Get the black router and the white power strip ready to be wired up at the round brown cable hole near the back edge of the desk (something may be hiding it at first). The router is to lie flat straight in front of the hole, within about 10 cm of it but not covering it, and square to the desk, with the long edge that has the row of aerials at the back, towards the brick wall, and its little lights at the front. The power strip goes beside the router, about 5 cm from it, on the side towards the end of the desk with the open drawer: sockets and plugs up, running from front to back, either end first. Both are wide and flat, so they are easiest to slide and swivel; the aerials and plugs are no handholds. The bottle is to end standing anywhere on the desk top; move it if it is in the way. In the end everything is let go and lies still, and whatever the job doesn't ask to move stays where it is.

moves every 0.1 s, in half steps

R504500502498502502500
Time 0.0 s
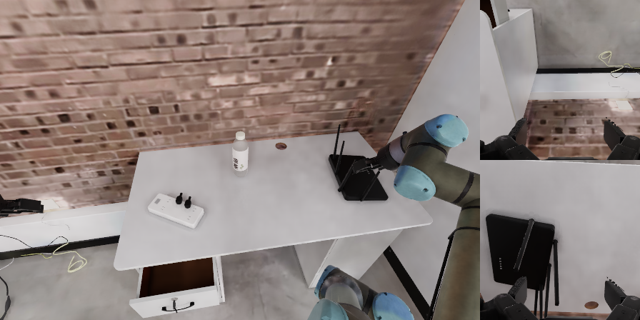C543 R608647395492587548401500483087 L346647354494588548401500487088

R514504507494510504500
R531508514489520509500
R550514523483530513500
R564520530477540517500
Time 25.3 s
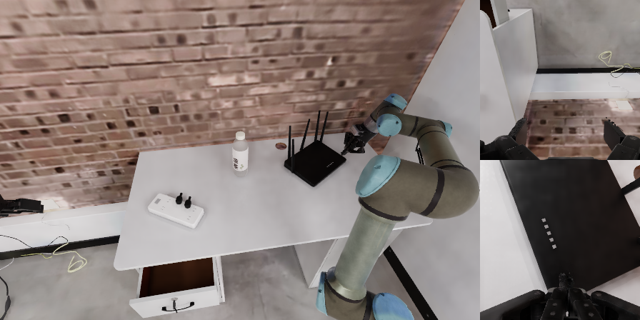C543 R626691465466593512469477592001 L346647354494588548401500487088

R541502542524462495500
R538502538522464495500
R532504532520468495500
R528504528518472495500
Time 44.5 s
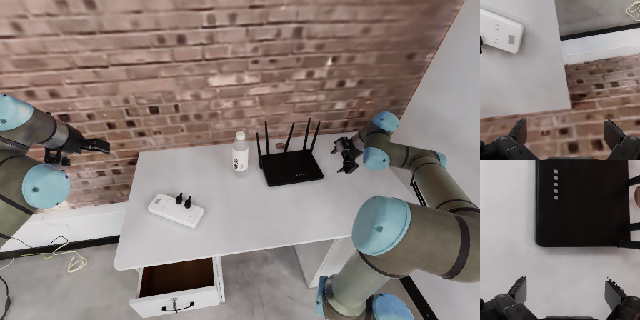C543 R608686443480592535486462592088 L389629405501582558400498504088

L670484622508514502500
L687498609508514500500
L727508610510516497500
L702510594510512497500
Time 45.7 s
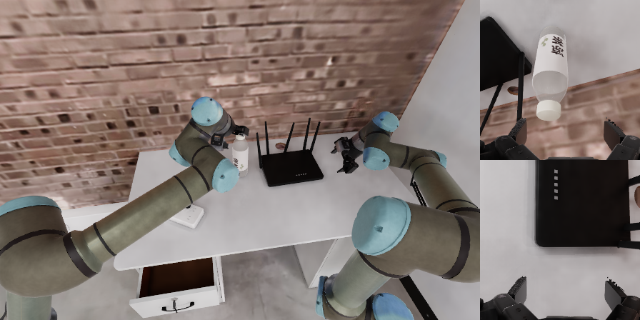C543 R608686443480592535486462592088 L496641440519571568404500527088

L544514497
L512504499
hold
hold
hold
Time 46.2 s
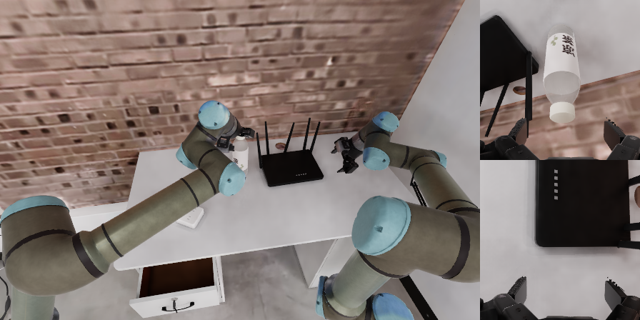C543 R608686443480592535486462592088 L499642440520571568404500528088

L504510508500500500475
L505518514500500500475
L505524520498500500477
L503522520498500500492
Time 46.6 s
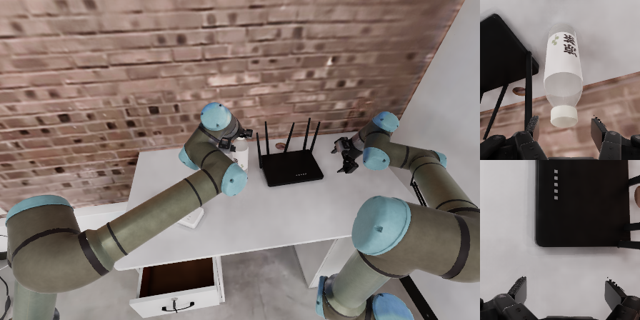C543 R608686443480592535486462592088 L500645442520571568404500528063

L505522520
L505524520
L503522520
L503522520
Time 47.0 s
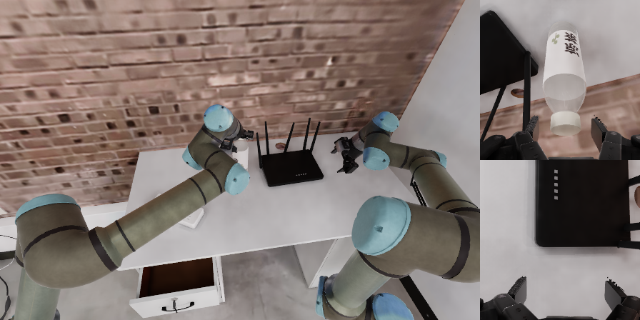C543 R608686443480592534486462592088 L501649445520571568404500528063

L501514514
L503512514
L501512514
L503514516
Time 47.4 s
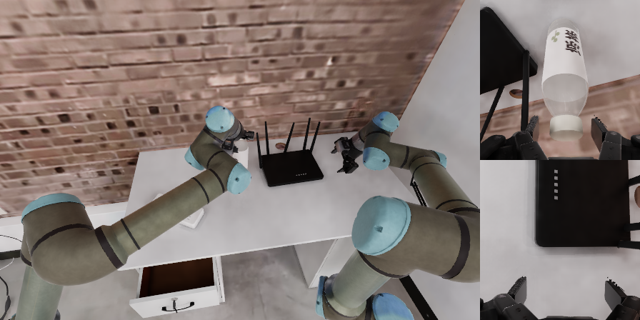C543 R608686443480592534486462592088 L502652448520571568404500528063

L501510510500500500460
L500504504500500500460
L498502500500500500460
L496502500500500500460
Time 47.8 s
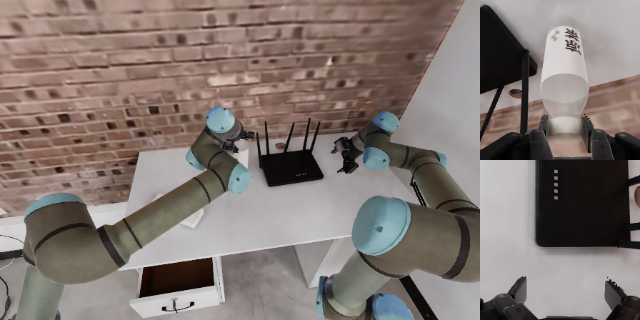C543 R608686443480592534486462592088 L502652448520571568404500528040

L496502500500500500460
L498500500500500500460
L498500500500500500460
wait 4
L498492500
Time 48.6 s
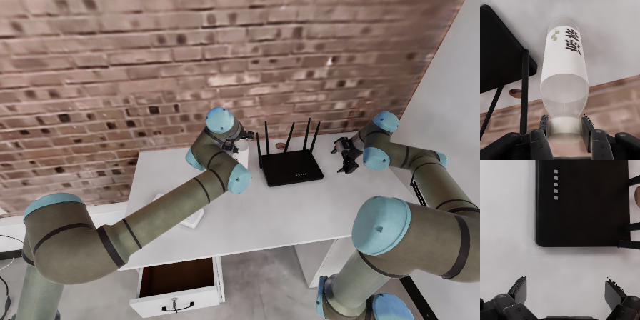C543 R608686443480592534486462592088 L502652448520571568404500528040

L498482500
L500472500
L502468500
L502468500
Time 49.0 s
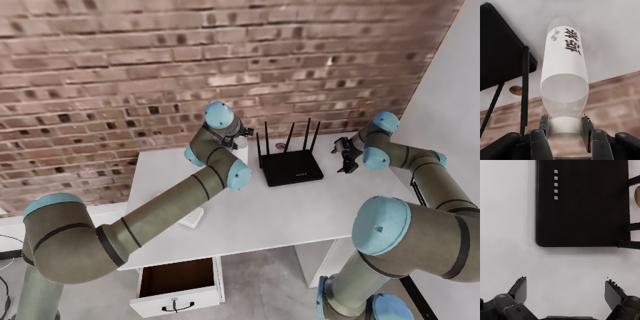C543 R608686443480592534486462592088 L502648448520571568404500528040

L502470502
L502482502
L502494502
hold
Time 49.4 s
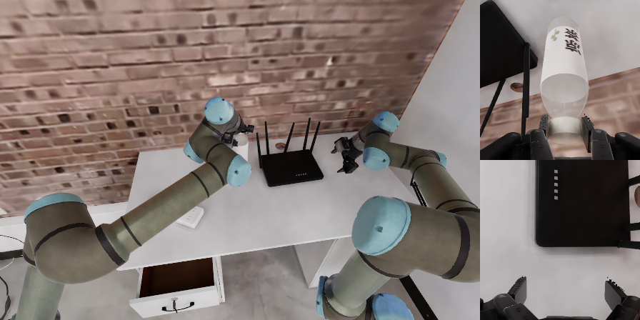C543 R608686443480592534486462592088 L502645448520571568404500528040

hold
hold
L440504534500488500490
L299516595500460500490
L313514586500462500490
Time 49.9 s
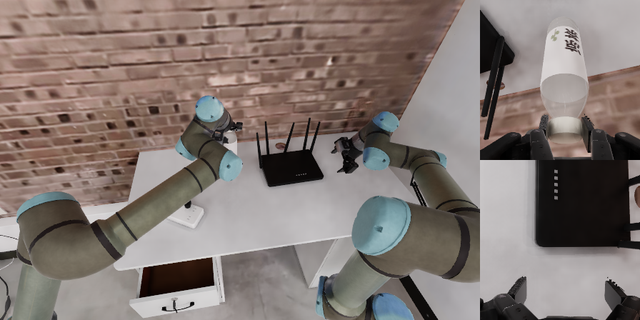C543 R608686443480592534486462592088 L483647458510571569401500515040

L251512592502452500490
L292508565502460500490
L325506553500468500490
L455494511500492498490
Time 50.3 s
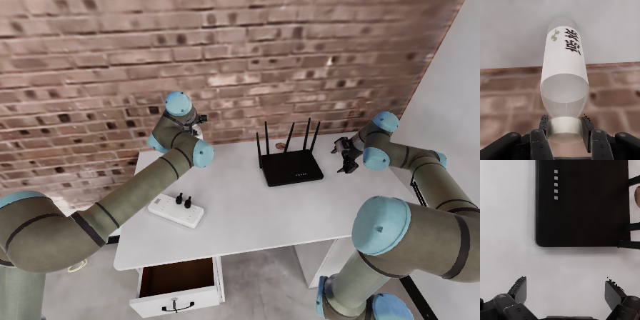C543 R608686443480592534486462592088 L450649469495571570400500493040

L502496498
hold
L500496498
L500496498
L500496498
hold
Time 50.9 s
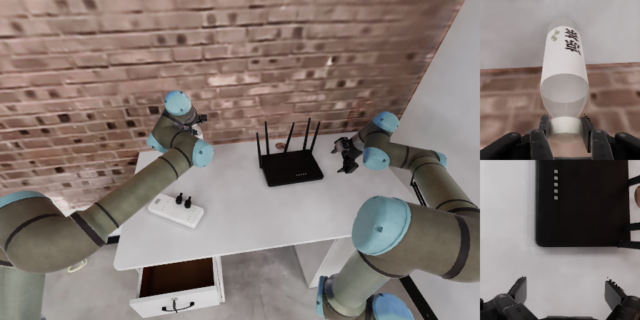C543 R608686443480592534486462592088 L450649469496571570400500494040

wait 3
L500502500
L500504500
L500506500
L500506500
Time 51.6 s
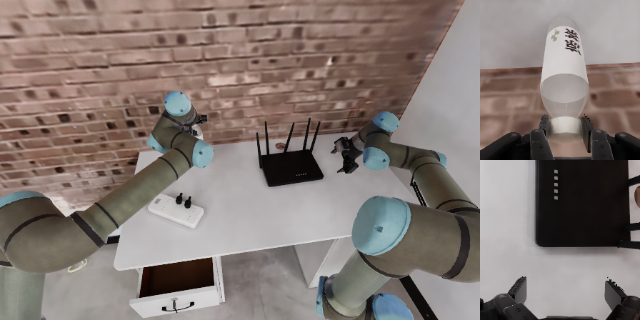C543 R608686443480592534486463592088 L450650469496571570400500494040

L500506500
L500506500
L500506500
L500506500
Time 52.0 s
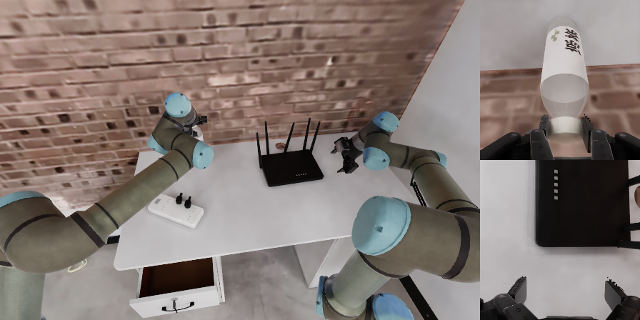C543 R608686443480592534486463592088 L450651469496571570400500494040

L500504500
L500504500
L500504500
L500506500
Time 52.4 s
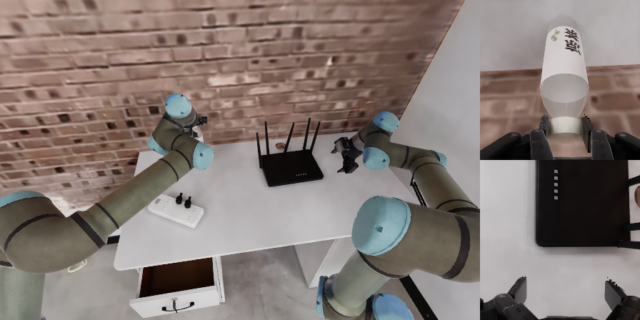C543 R608686443480592534486463592088 L450652469496571570400500494040

L500506500
hold
hold
hold
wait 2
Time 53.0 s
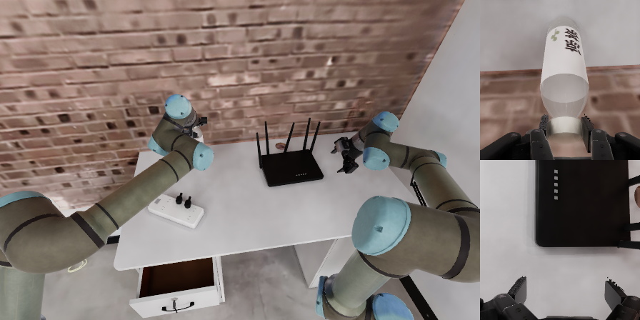C543 R608686443480592534486462592088 L450652469496571571400500494040

L500502500500500502540
L500502500500500502540
L500502500500500500540
L500502500500500500539
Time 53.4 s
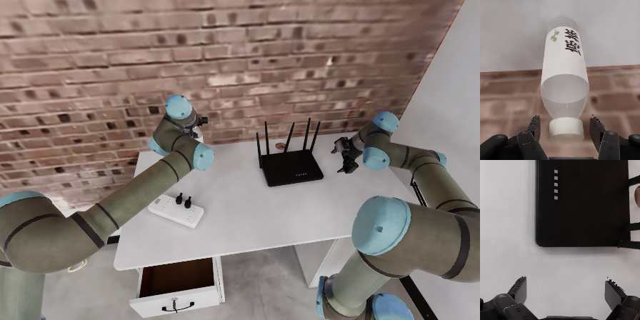C543 R608686443480592534486462592088 L451652469495571570400500494066

L500500500500500500528
L498498502500498500516
L500500502500500500505
hold
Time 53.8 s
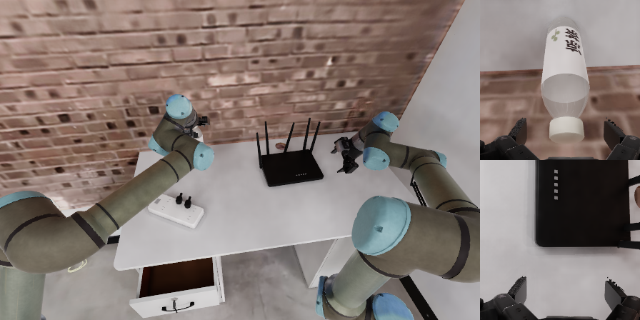C543 R608686443480592534486462592088 L450652469495571571400500493088

hold
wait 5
L500492492
L501484484
L501476476
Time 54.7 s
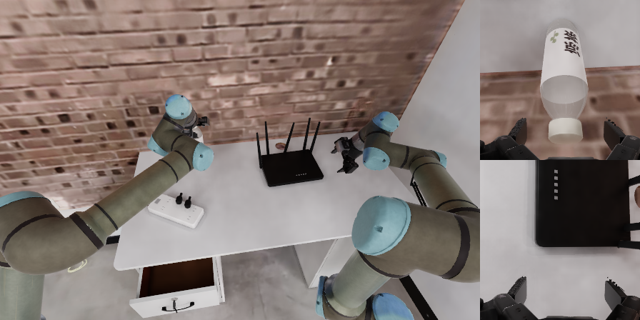C543 R608686443480592534486462592088 L450651467495571570400500493088

L503472476
L503472476
L503472476
L503472476
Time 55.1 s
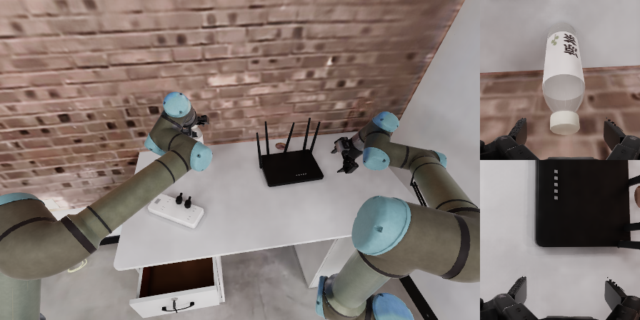C543 R608686443480592534486462592088 L451647463495571570400500493088

L503474476
L503482484
L502490492
L500494498
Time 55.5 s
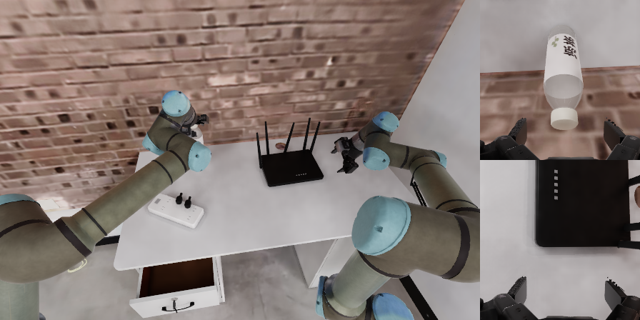C543 R608686443480592534486462592088 L451645461495571570400500493088

L500494498
L500496498
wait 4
L500504496498498498500
L493522486491494491500
L482546469483488483500
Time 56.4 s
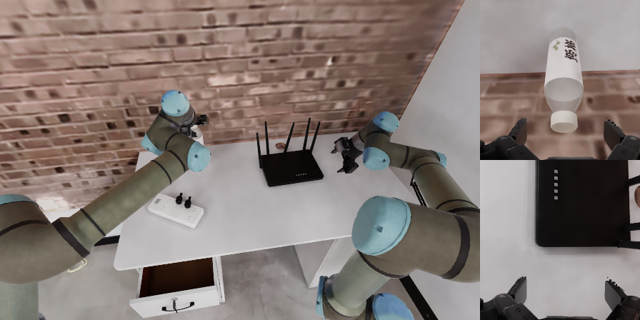C543 R608686443480592534486462592088 L450647459496573568400503491088

L469568452474480474500
L460584434466472468500
L455596415458464463500
L450602397451458461500
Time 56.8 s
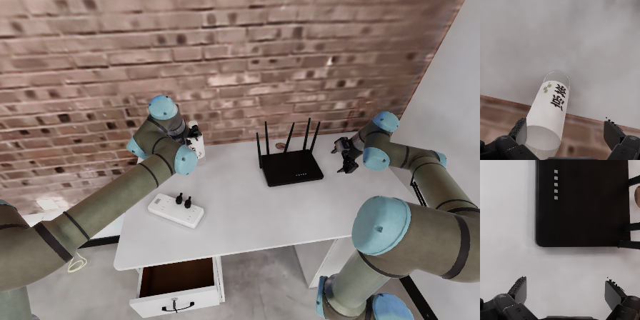C543 R608686443480592534486462592088 L444662446502587550406519471088

L447602381447452459500
L446596369445446461500
L449588361444442465500
L453574361442440472500
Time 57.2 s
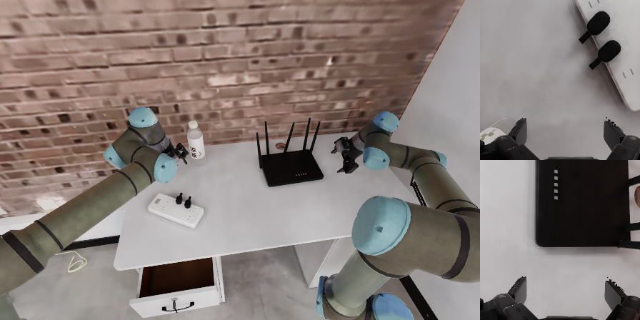C543 R608686443480592534486462592088 L434680422512597519428522434088

L458562366444442475500
L464548380451446481500
L472536398459454487500
L481522423467464490500
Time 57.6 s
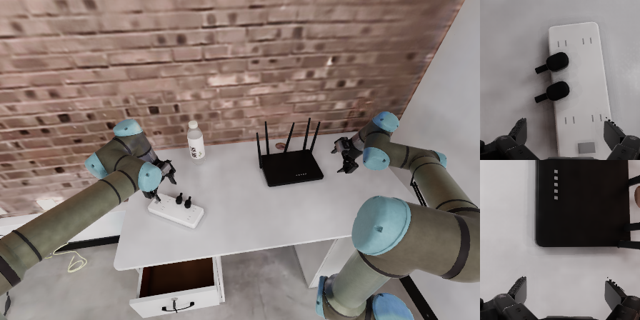C543 R608686443480592534486462592088 L428688401522598495456505411088

L487512451480478493500
L495506478490490497500
L498502494
hold
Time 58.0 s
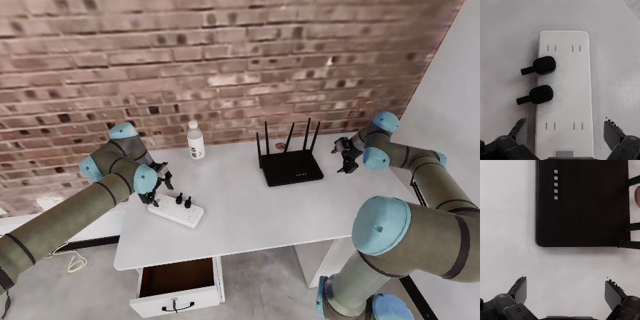C543 R608686443480592534486462592088 L427689396524597490462500408088

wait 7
L500510500
L498520500
L498528498
L498528498
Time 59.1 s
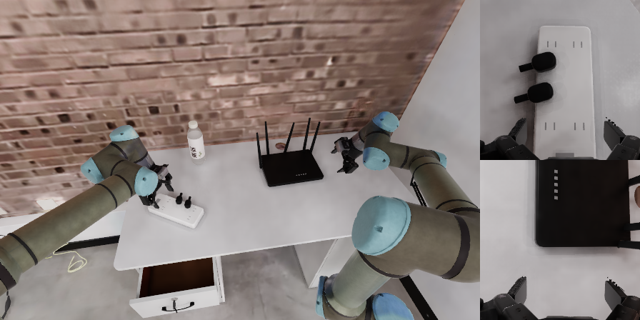C543 R608686443480592535486462592088 L427693396524596490462500407088

L500530498
L500532500
L500528500
L500524500
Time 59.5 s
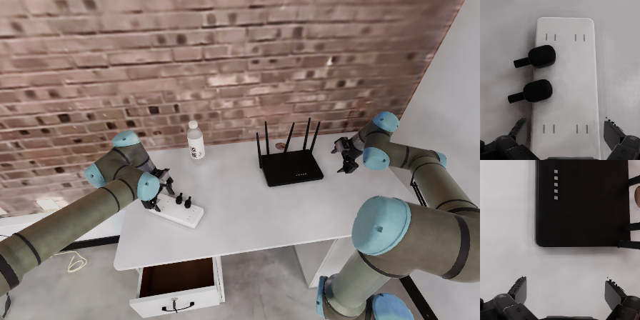C543 R608686443480592535486462592088 L427698396524596490462500407088

L500518500
L500514498
L500510498
L500510498
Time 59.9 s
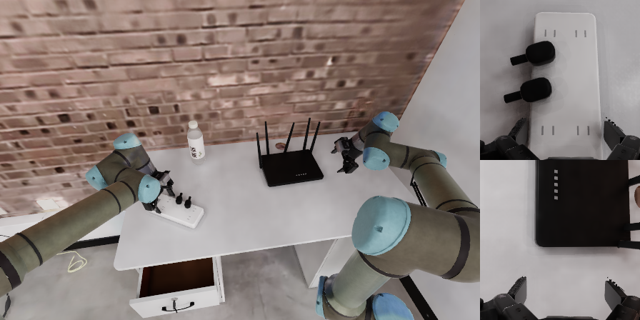C543 R608686443480592535486462592088 L427700396524596490462500407088

L500510500
L500510500
L500512500
L500512500
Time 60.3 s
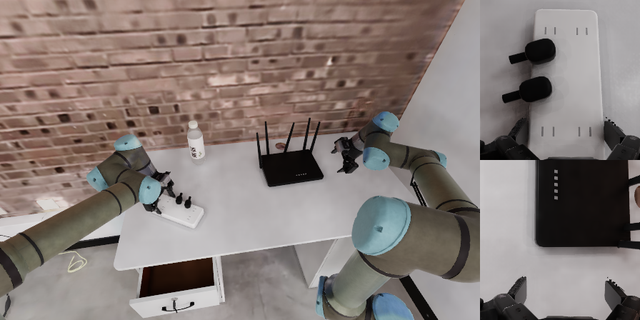C543 R608686443480592535486462592088 L427702396524596490462500407088

L500516500
L500518498
L500516498
L500512498
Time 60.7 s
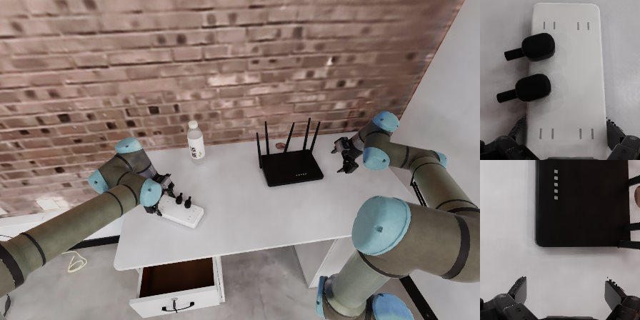C543 R608686443480592535486462592088 L427704396524596490462500407088

L500510500
L500508500500502500460
L500506500500502500460
L500502500500502500460
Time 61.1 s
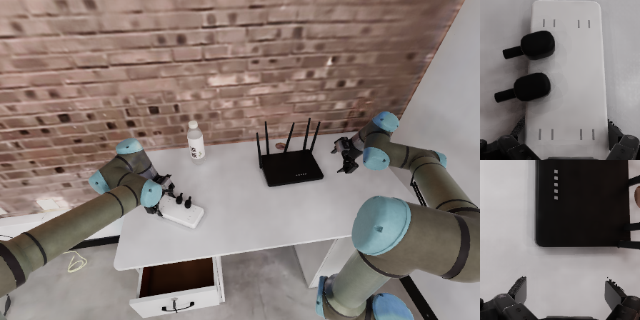C543 R608686443480592535486462592088 L427705396524596490462500408085

L500502498500500502460
L500502498500500502460
L500502498500500502460
hold
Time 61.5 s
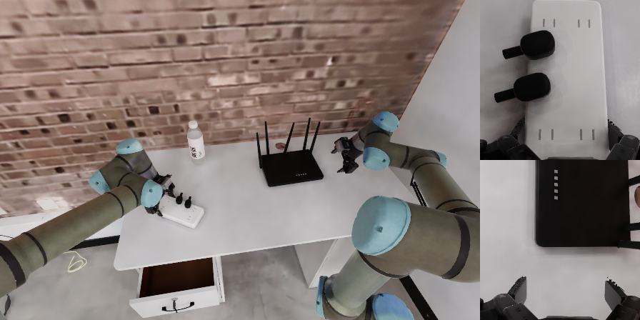C543 R608686443480592535486462592088 L427705396524597490462500408085

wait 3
L500490498
L500480498
L500468500
L502462502
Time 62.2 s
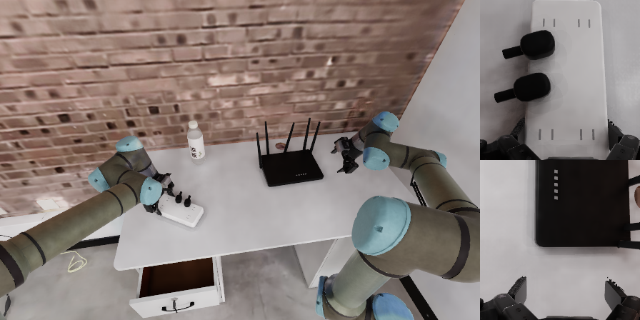C543 R608686443480592535486462592088 L427702396523597489462499408085

L502474500
L502486500
L500496500
L502496500
L502496500
L502496500
hold
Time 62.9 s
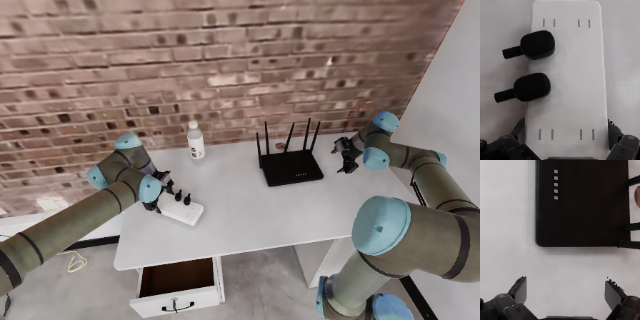C543 R608686443480592535486462592088 L427700396523597490462499408085

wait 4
L502498502
L507496510500496500490
L515490521500492502490
L524488533498486504490
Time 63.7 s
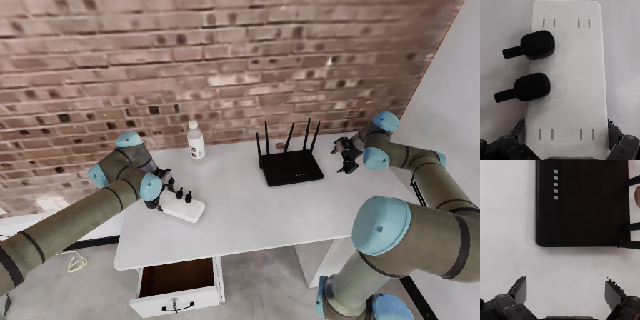C543 R608686443480592535486462592088 L429698398523597491464500407085

L533484544496482506490
L539482554496476506490
L546480559497472508490
L554478565497470508490
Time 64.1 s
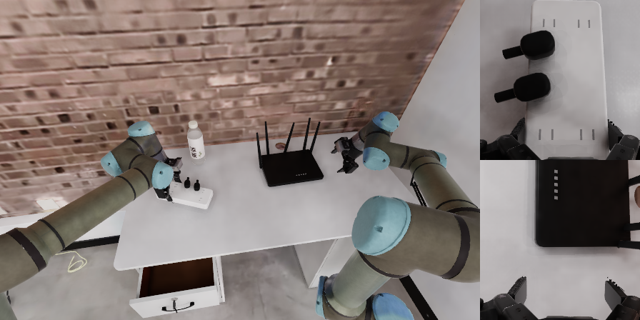C543 R608686443480592535486462592088 L436694408521598492479497402085

L560476570497466508490
L567476574497462508490
L573478576497460510490
L577480573497458510490
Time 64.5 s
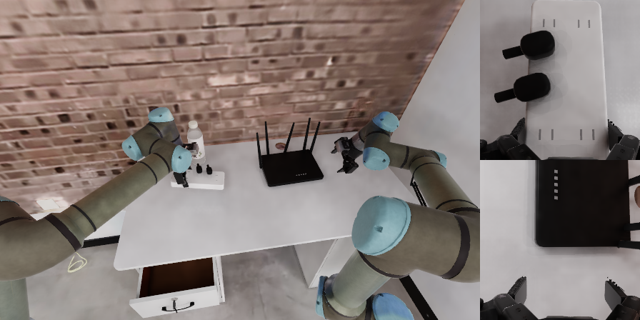C543 R608686443480592535486462592088 L449689422517599495503495400085

L581482573499454510490
L582484569501452510490
L584486565501450510490
L584490559500450508490
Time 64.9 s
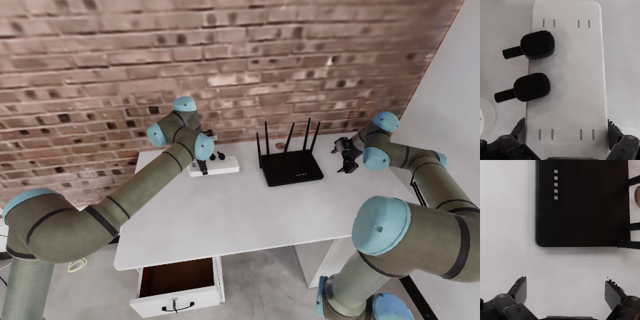C543 R608686443480592535486462592088 L464685434511599500534496406085

L583496553500448508490
L583500547502448506490
L581506539504446506490
L578510531504446506490
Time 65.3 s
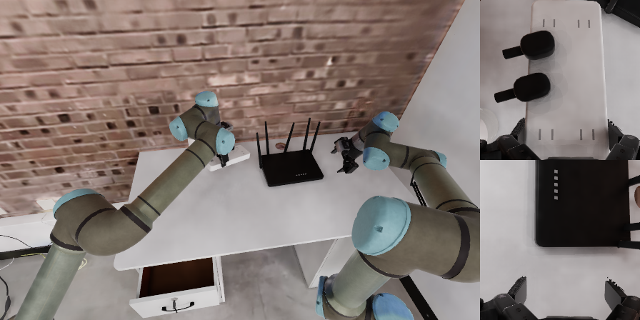C543 R608686443480592535486462592088 L479683443507600506563500422085

L573514521506446506490
L569518514506448504490
L561522506508448502490
L554524501506448500490
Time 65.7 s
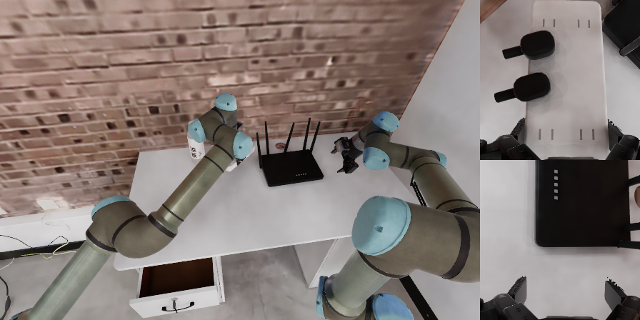C543 R608686443480592535486462592088 L492685445503599512585504448085

L548526493508450500490
L543528487508452500490
L535530482508456498490
L529520478510456495490
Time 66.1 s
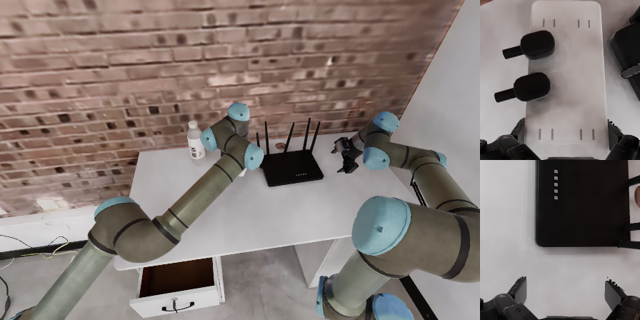C543 R608686443480592535486462592088 L499691443499599517597505476085

L523520477510460495490
L518522475510462497490
L512522475508466496490
L508520475508470496490
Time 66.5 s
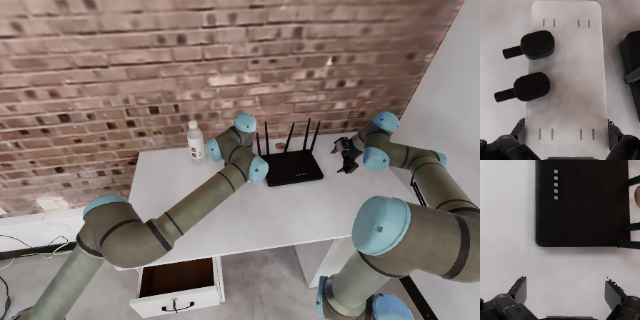C543 R608686443480592535486462592088 L503695438497597522600503499085

L505518478506474496490
L503514480506478496490
L501512484504482496490
L501508486504488498490
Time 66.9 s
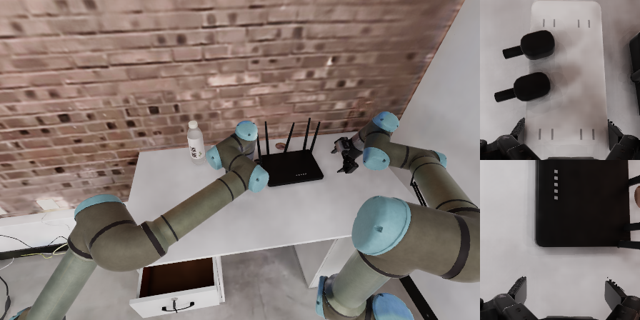C543 R608686443480592535486462592088 L503698434496597525599500513085

L500504492502492500490
hold
hold
hold
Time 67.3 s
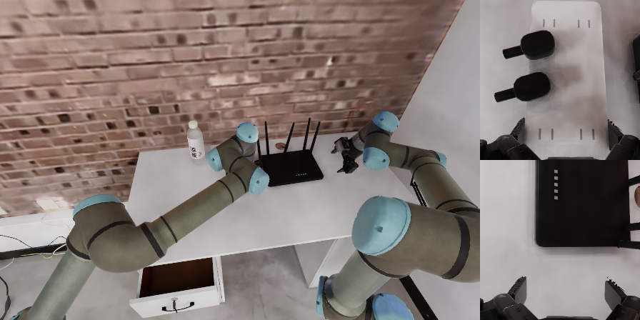C543 R608686443480592535486462592088 L503699434496597525599500515085

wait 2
L500504500
L500510500
L500514500
L500512500
L502510500
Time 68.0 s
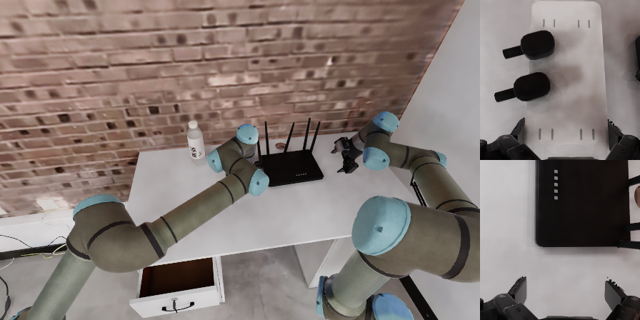C543 R608686443480592535486462592088 L503700434496597525599500515085

L502508500
L502510500
L500512500
L500512500
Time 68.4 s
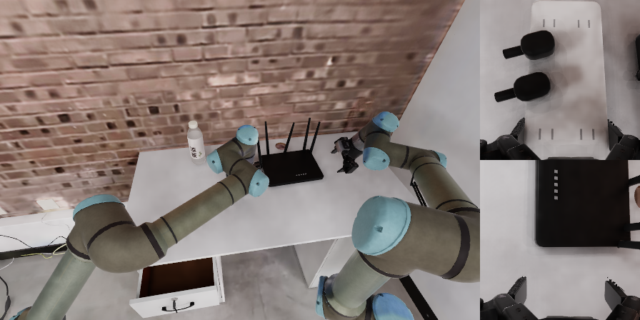C543 R608686443480592535486462592088 L503701434496597525599500515085

L500512500
L500512500
L500512500
L500512500
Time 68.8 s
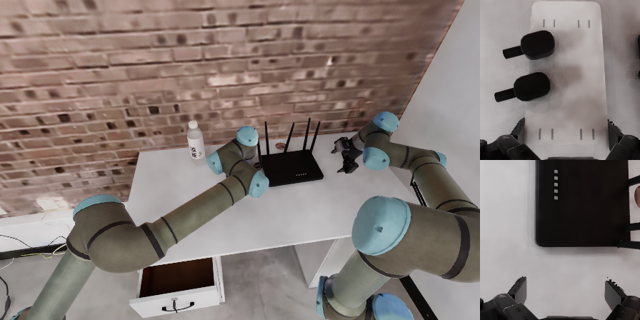C543 R608686443480592535486462592088 L503702434496597525599500515085

L500510500
L500510500
L500512500
L500512500
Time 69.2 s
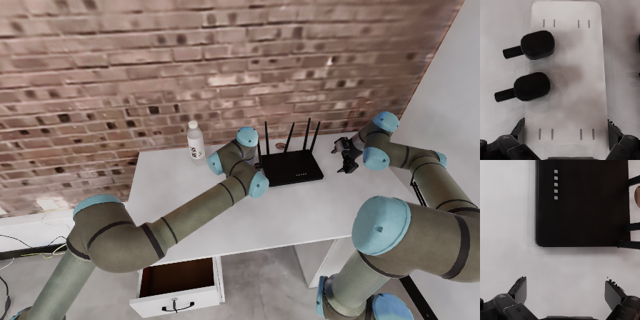C543 R608686443480592535486462592088 L503703434496597525599500515085

L500512500
L500512500
L500510500
L500510500
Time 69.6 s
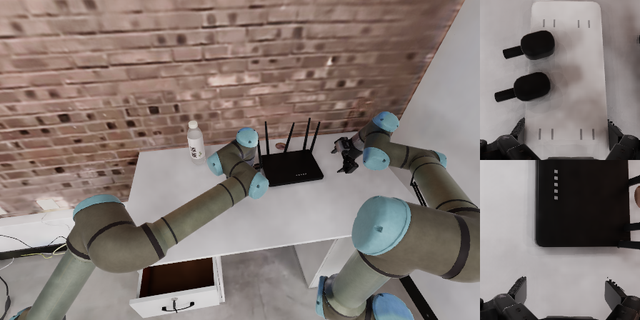C543 R608686443480592535486462592088 L503704434496597526599500515085

L500510500
L500508500
L500508500
L500506500
